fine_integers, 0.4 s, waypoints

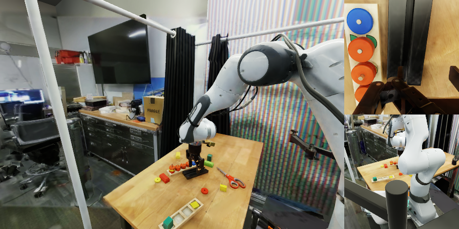R 560 -135 57, 0 1 -100, -96 27 1, 65. Camera 134 461 563, 69 -68 -23, -70 -71 -1
56034,-13533,5663,-18931,25010,174,6457

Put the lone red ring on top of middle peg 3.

45224,-8292,5863,-18776,25272,-83,6440
